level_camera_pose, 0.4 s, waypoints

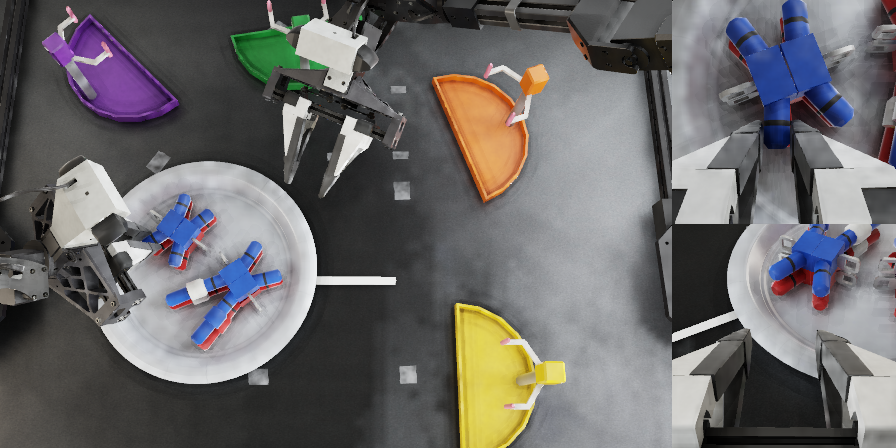R -30 727 262, -37 38 -85, -91 5 42, 35. L -210 765 202, 50 80 34, 57 0 -82, 14. Camera 802, 0 96 28, 100 0 0
R493682316463538415409505542035 L447691301550580534557500418014

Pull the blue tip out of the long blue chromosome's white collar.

R486682310450549428421507560037 L447691301550580534557500418029
